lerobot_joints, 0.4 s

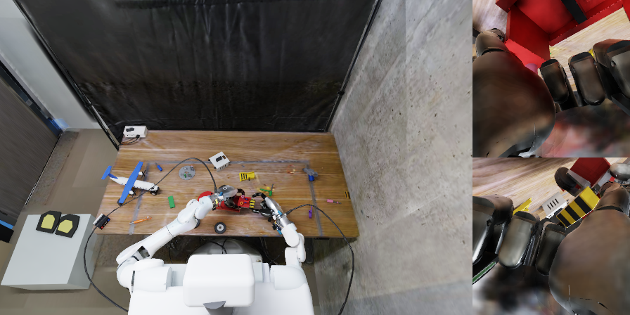R joints -83 -2 19 -112 -24 23 29, 429 -151 113, 24 86 -45, -96 27 1, 64, tips -35 -125 241, -33 -201 243, -7 -144 142, 13 -146 138, 32 -150 128. L joints 40 40 50 -121 31 18 -24, 445 -83 101, -13 -50 -85, 97 -26 0, 56, tips -39 137 234, -41 207 235, -12 152 144, 5 158 133, 24 162 123. Camera -106 -29 1373, 55 -2 -83, -2 -100 2
{"right_j1.pos": -83.4, "right_j2.pos": -1.8, "right_j3.pos": 18.8, "right_j4.pos": -112.2, "right_j5.pos": -23.6, "right_j6.pos": 23.5, "right_j7.pos": 29.5, "right_grip.pos": 68, "right_thumb_x.pos": -34.6, "right_thumb_y.pos": -124.6, "right_thumb_z.pos": 241.4, "right_index_x.pos": -32.6, "right_index_y.pos": -201.3, "right_index_z.pos": 242.7, "right_middle_x.pos": -7.4, "right_middle_y.pos": -144.1, "right_middle_z.pos": 141.9, "right_ring_x.pos": 12.5, "right_ring_y.pos": -146.0, "right_ring_z.pos": 137.6, "right_little_x.pos": 32.2, "right_little_y.pos": -149.7, "right_little_z.pos": 128.0, "left_j1.pos": 40.4, "left_j2.pos": 40.2, "left_j3.pos": 49.8, "left_j4.pos": -120.6, "left_j5.pos": 31.0, "left_j6.pos": 18.3, "left_j7.pos": -23.7, "left_grip.pos": 59, "left_thumb_x.pos": -38.5, "left_thumb_y.pos": 136.5, "left_thumb_z.pos": 234.1, "left_index_x.pos": -40.6, "left_index_y.pos": 207.4, "left_index_z.pos": 235.0, "left_middle_x.pos": -12.2, "left_middle_y.pos": 152.3, "left_middle_z.pos": 144.0, "left_ring_x.pos": 5.3, "left_ring_y.pos": 158.4, "left_ring_z.pos": 133.0, "left_little_x.pos": 24.1, "left_little_y.pos": 162.5, "left_little_z.pos": 123.1}

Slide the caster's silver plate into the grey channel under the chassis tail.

{"right_j1.pos": -84.6, "right_j2.pos": -2.1, "right_j3.pos": 20.9, "right_j4.pos": -119.2, "right_j5.pos": -20.9, "right_j6.pos": 18.8, "right_j7.pos": 33.2, "right_grip.pos": 72, "right_thumb_x.pos": -34.6, "right_thumb_y.pos": -124.6, "right_thumb_z.pos": 241.4, "right_index_x.pos": -32.5, "right_index_y.pos": -201.2, "right_index_z.pos": 242.7, "right_middle_x.pos": -7.4, "right_middle_y.pos": -144.1, "right_middle_z.pos": 141.9, "right_ring_x.pos": 12.5, "right_ring_y.pos": -146.0, "right_ring_z.pos": 137.6, "right_little_x.pos": 32.1, "right_little_y.pos": -149.7, "right_little_z.pos": 128.0, "left_j1.pos": 39.3, "left_j2.pos": 38.7, "left_j3.pos": 52.6, "left_j4.pos": -119.8, "left_j5.pos": 35.0, "left_j6.pos": 20.4, "left_j7.pos": -25.1, "left_grip.pos": 14, "left_thumb_x.pos": -38.5, "left_thumb_y.pos": 136.4, "left_thumb_z.pos": 234.1, "left_index_x.pos": -40.3, "left_index_y.pos": 206.7, "left_index_z.pos": 235.0, "left_middle_x.pos": -12.2, "left_middle_y.pos": 152.3, "left_middle_z.pos": 144.0, "left_ring_x.pos": 5.3, "left_ring_y.pos": 158.4, "left_ring_z.pos": 133.0, "left_little_x.pos": 24.1, "left_little_y.pos": 162.5, "left_little_z.pos": 123.1}
